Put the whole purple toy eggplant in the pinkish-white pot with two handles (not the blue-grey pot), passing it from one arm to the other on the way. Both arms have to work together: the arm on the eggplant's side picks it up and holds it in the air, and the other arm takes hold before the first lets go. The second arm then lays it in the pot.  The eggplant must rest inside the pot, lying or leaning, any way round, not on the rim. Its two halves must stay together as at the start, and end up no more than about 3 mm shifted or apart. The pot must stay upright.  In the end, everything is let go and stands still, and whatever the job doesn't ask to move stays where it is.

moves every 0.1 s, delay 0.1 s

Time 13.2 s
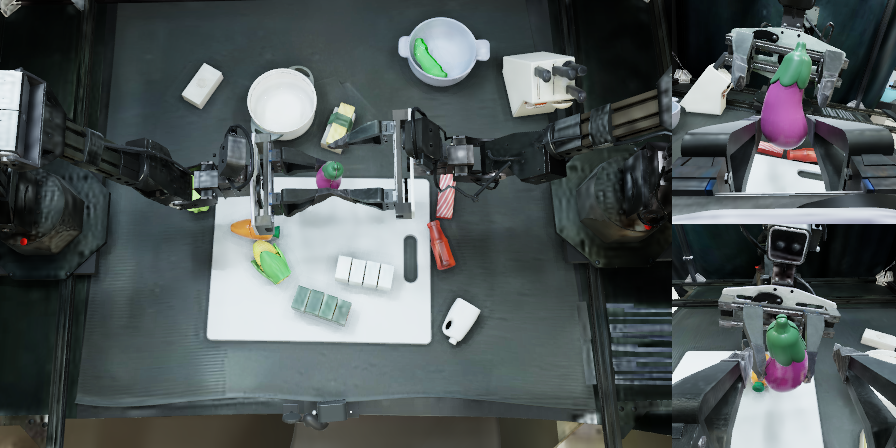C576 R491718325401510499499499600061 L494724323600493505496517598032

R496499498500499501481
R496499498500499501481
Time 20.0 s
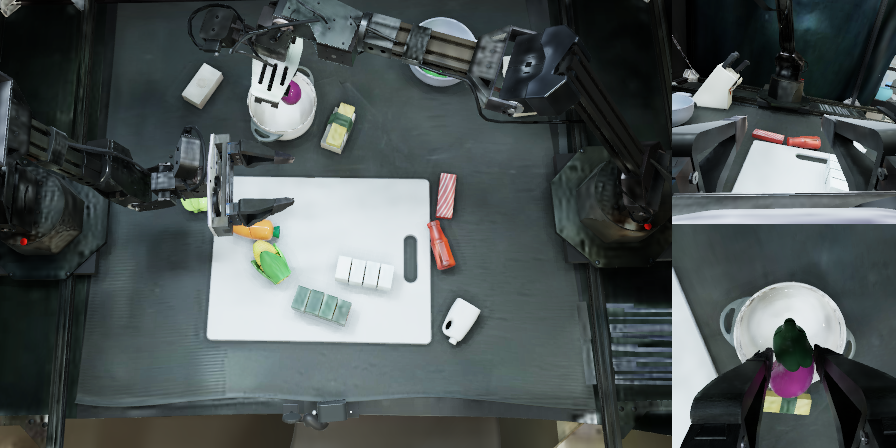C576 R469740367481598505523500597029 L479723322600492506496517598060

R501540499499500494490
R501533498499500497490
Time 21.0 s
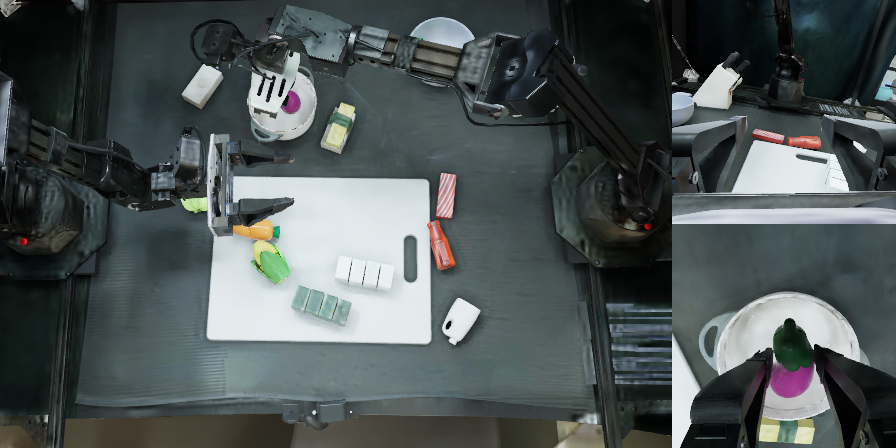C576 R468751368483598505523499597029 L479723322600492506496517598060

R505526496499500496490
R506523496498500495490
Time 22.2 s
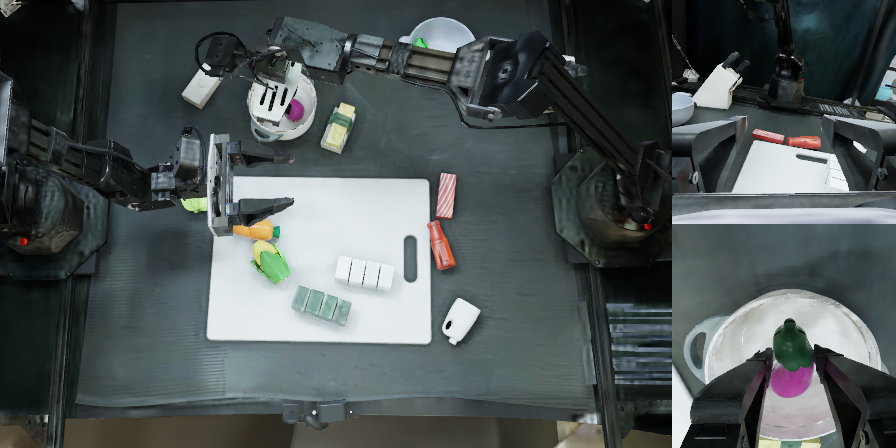C576 R469758367486599504523500597029 L479723322600492506496517598060

hold
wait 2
R500500501500500500514
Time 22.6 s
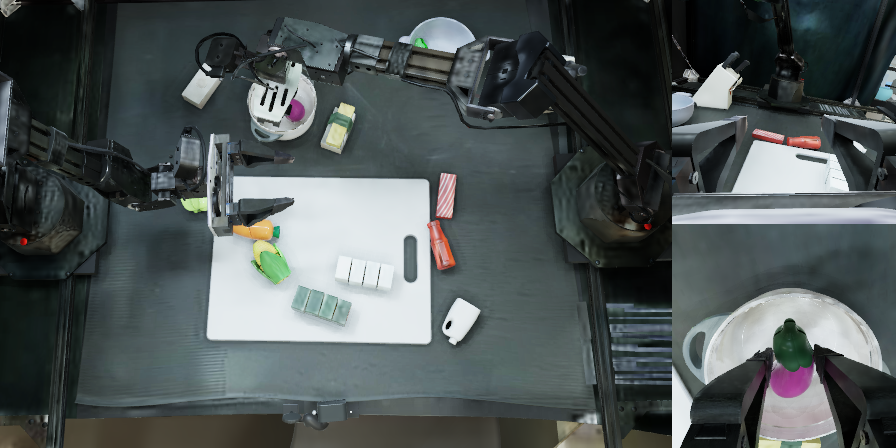C576 R469758367487599504523500597029 L479723322600492506496517598060

R500500501500500500511
R500500501500500500506
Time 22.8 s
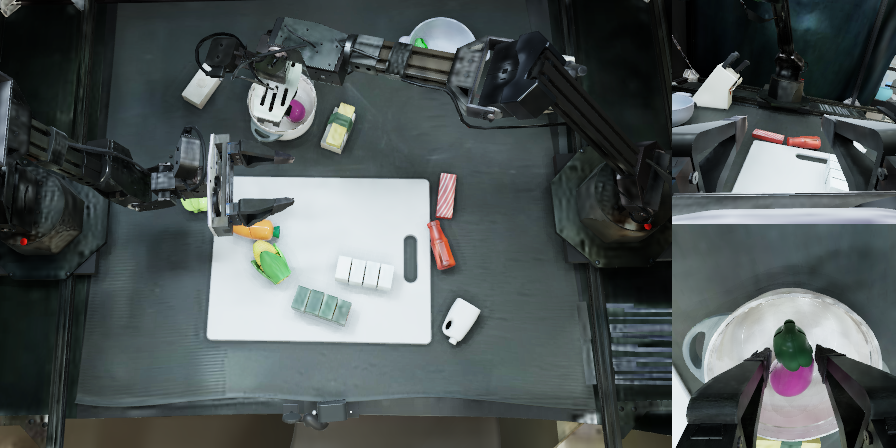C576 R469758367487599504523500597036 L479723322600492506496517598060

hold
hold
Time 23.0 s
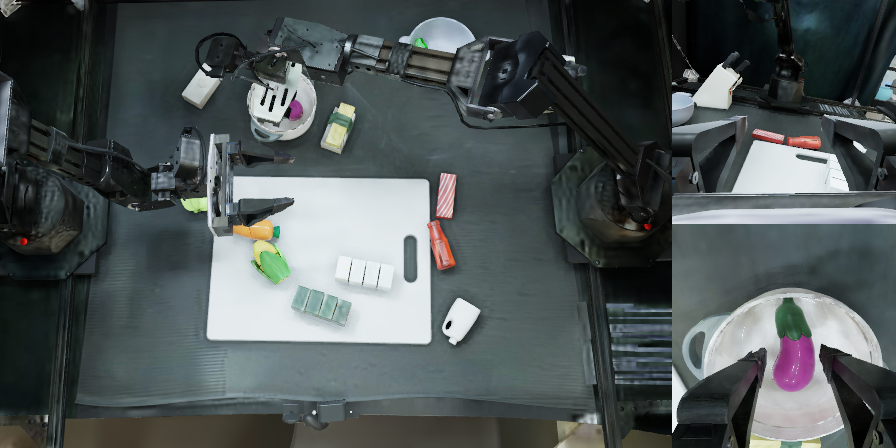C576 R469758367487599504523500597039 L479723322600492506496517598060

hold
R500491500
R500482500
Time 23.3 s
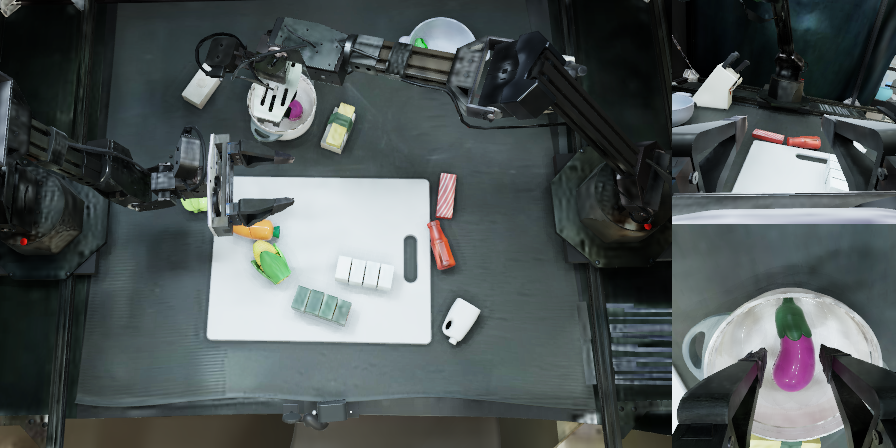C576 R469758367487599503523500597039 L479723322600492506496517598060

R499465500
R497450501
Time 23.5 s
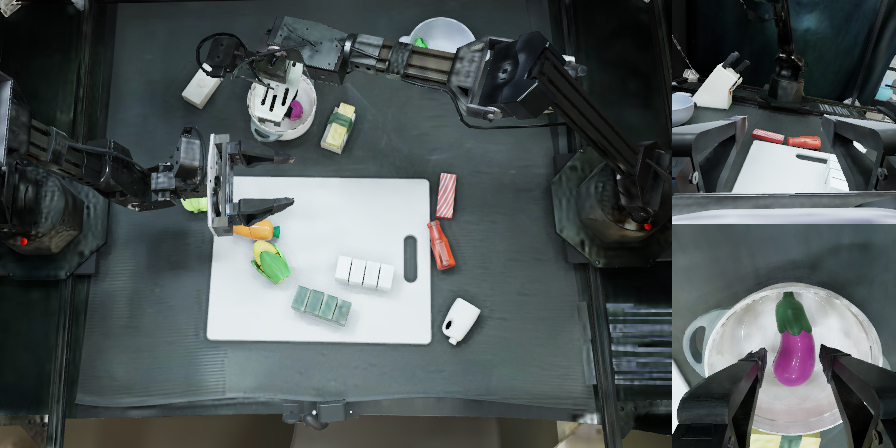C576 R470757367489599503523500597039 L479723322600492506496517598060

R497440501501500503508
R497434501501500504508
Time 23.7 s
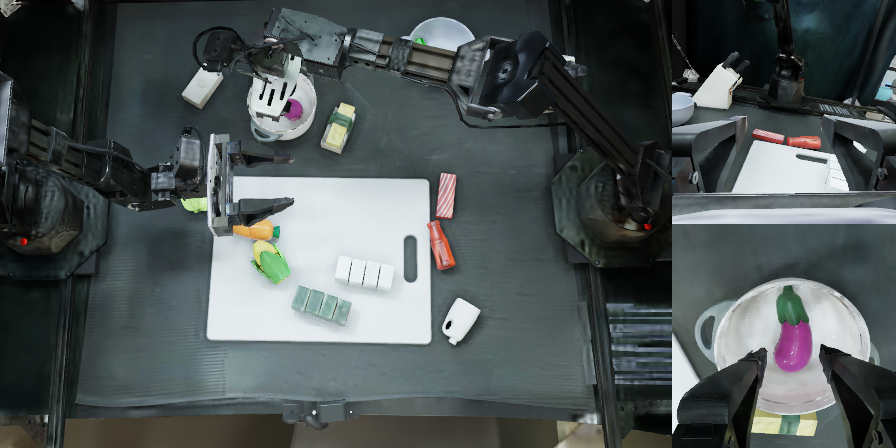C576 R470751367490599502523500597041 L479723322600492506496517598060

R498441500501500504518
R498449500501501504514
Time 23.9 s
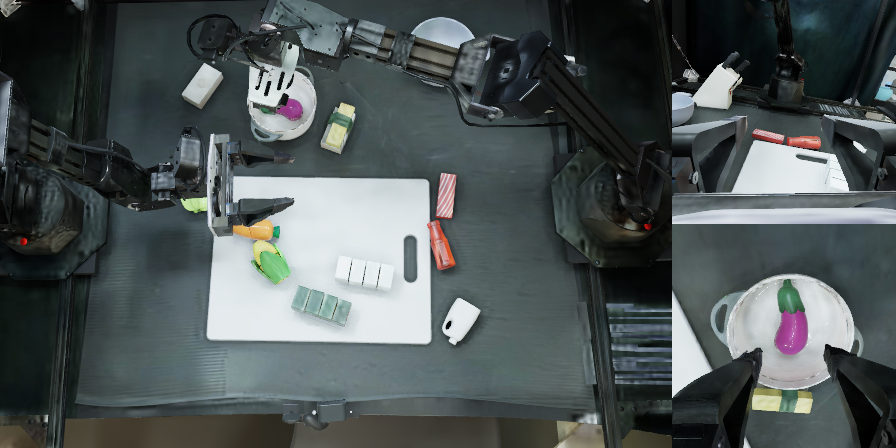C576 R470743367490599503523500597049 L479723322600492506496517598060

R498464501501501503507
R498477500501500503500
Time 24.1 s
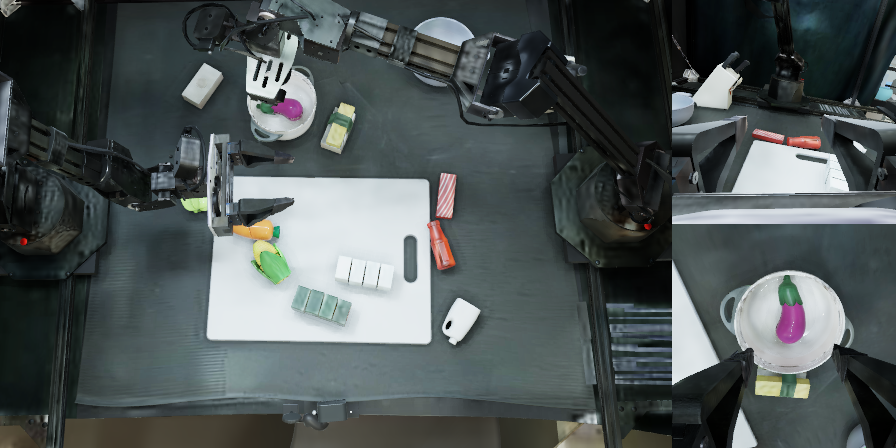C576 R470736367489599503523500597059 L479723322600492506496517598060

R499488500
R498491500
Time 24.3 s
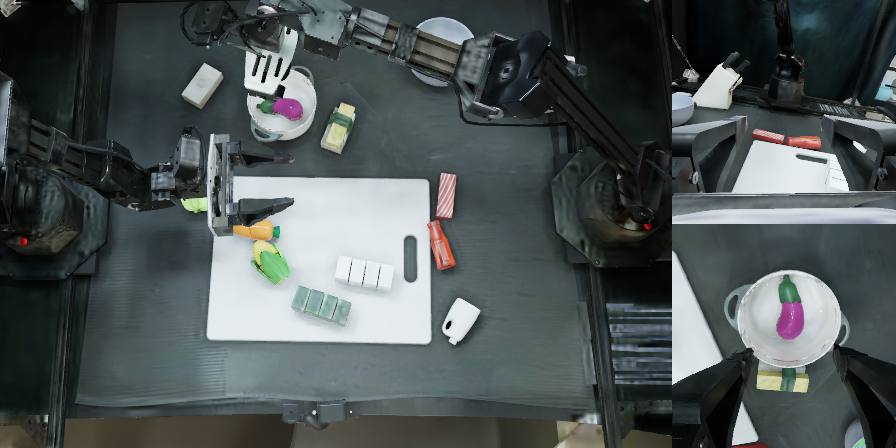C576 R470734367489599503523500597060 L479723322600492506496517598060

R499491500
R499490500
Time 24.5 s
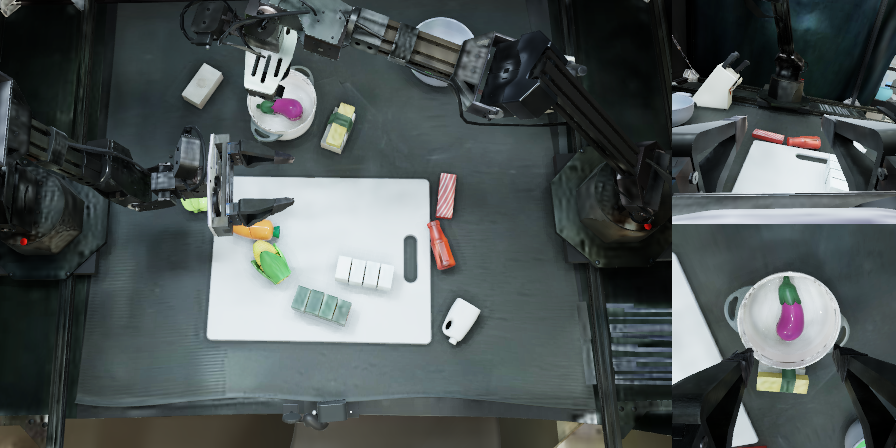C576 R470734367488599503523500597060 L479723322600492506496517598060

R499491500
R499491500
R499492500
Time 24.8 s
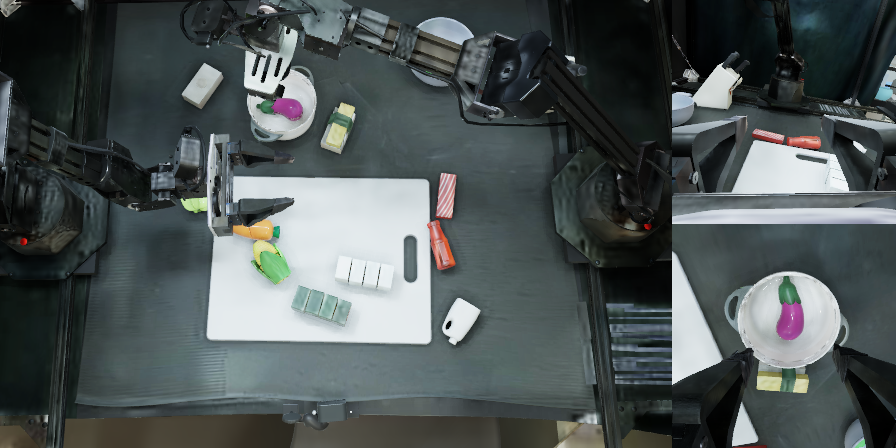C576 R470734367488599503523500597060 L479723322600492506496517598060

R499495500
R499498500
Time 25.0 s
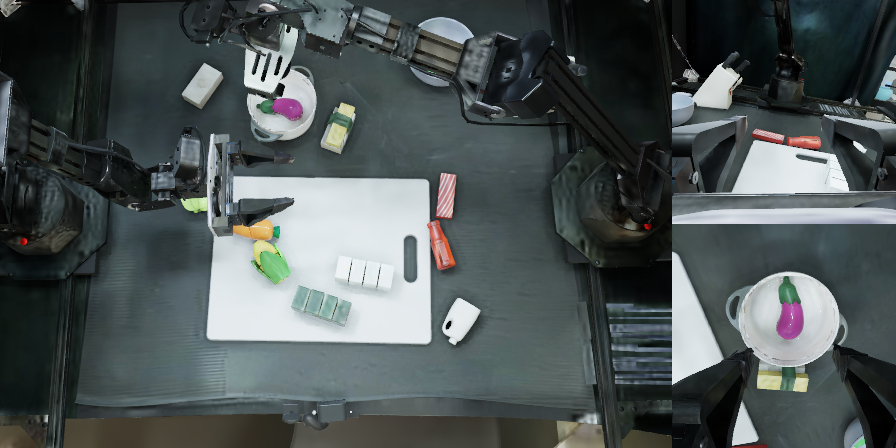C576 R469733367487599503523500597060 L479723322600492506496517598060

hold
hold
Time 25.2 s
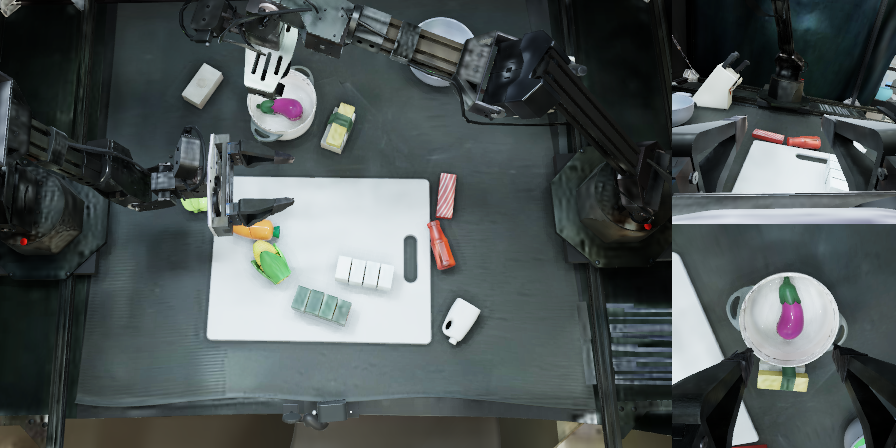C576 R469732367487599503523500597060 L479723322600492506496517598060

hold
hold
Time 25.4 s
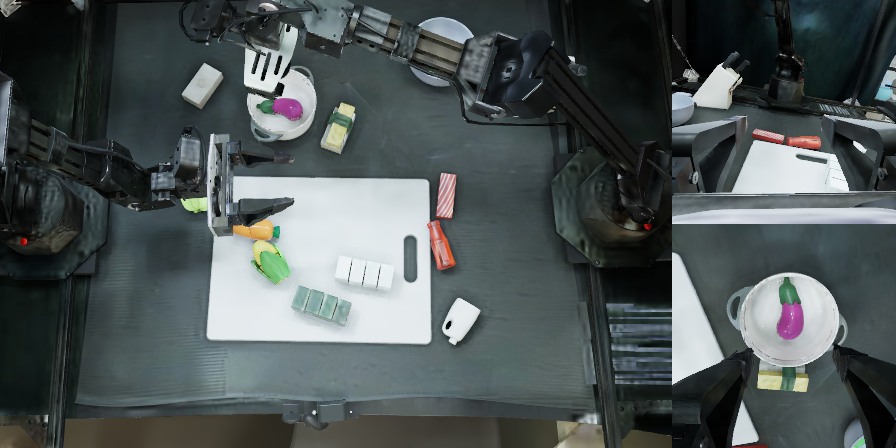C576 R469732367487599503523500597060 L479723322600492506496517598060

hold
hold
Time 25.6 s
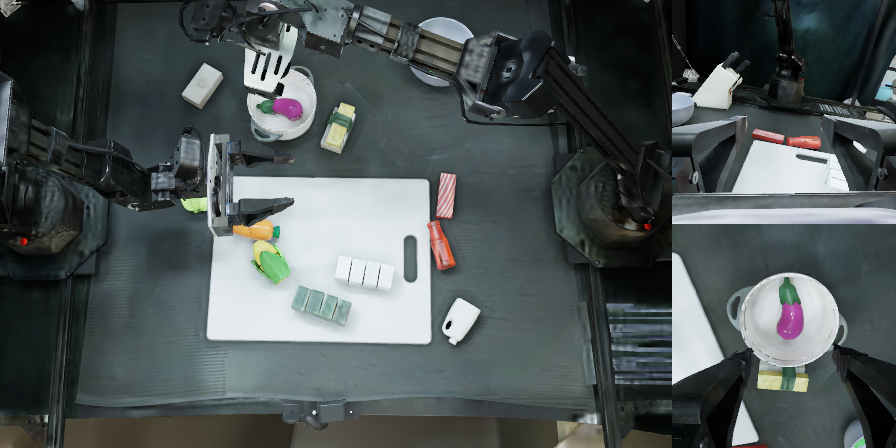C576 R469732367487599503523500597060 L479723322600492506496517598060

hold
hold
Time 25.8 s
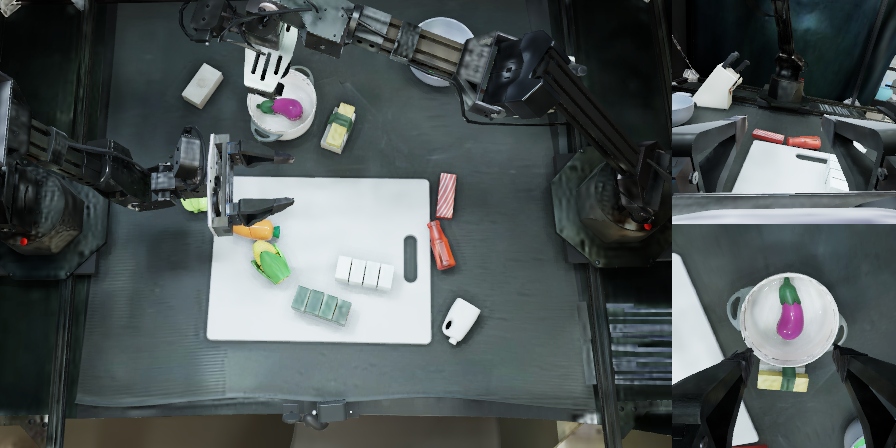C576 R469732367487599503523500597060 L479723322600492506496517598060

hold
hold
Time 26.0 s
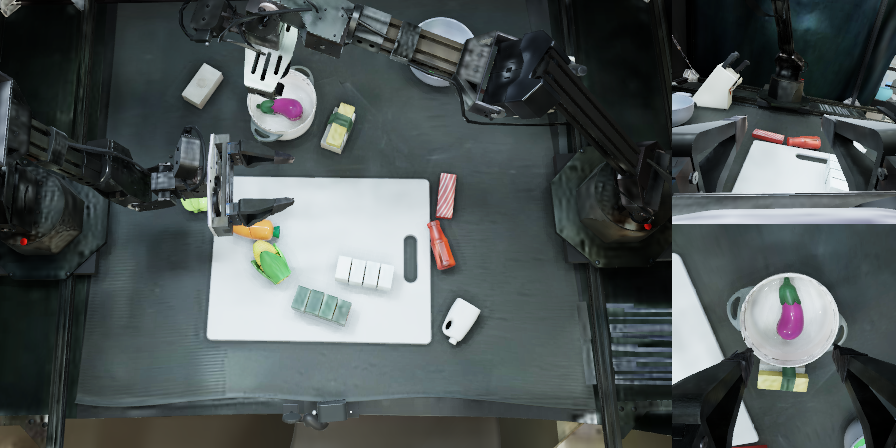C576 R469732367487599503523500597060 L479723322600492506496517598060

hold
hold
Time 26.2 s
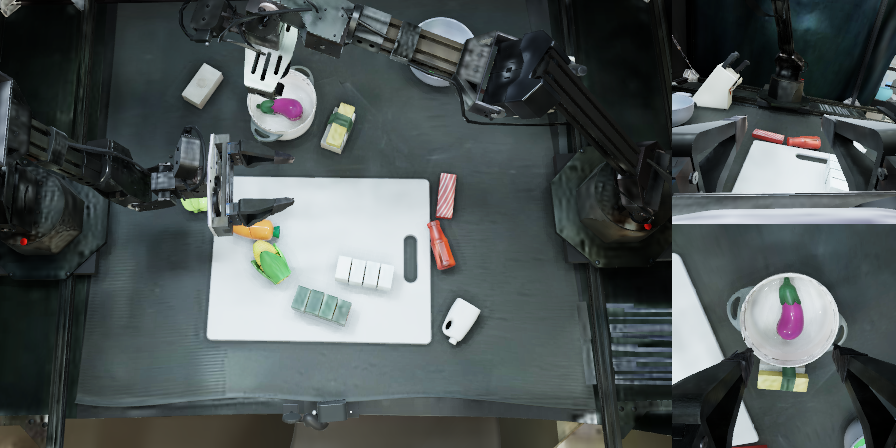C576 R469732367487599503523500597060 L479723322600492506496517598060

done
